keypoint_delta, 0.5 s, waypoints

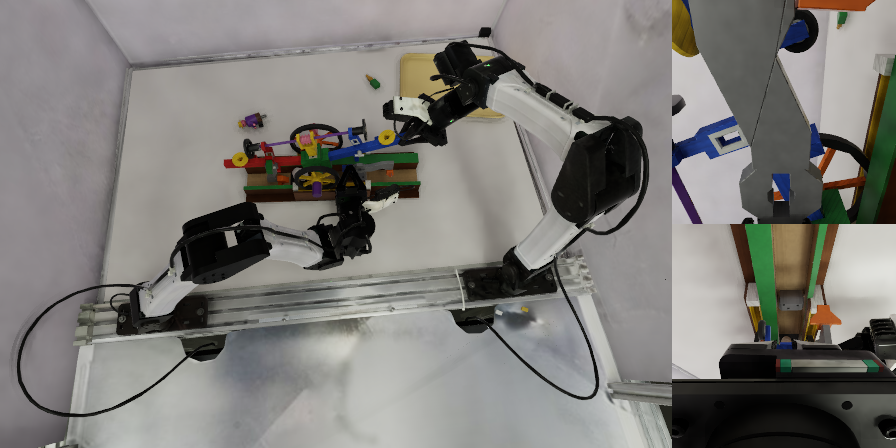R 141 717 478, -61 79 -2, 2 -1 -100, 14. L 20 760 416, -3 3 100, 2 100 -3, 19. Camera 885, -1 93 36, 100 2 0

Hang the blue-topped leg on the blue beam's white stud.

R500500500500500486499500513 L503494515499479502498518500
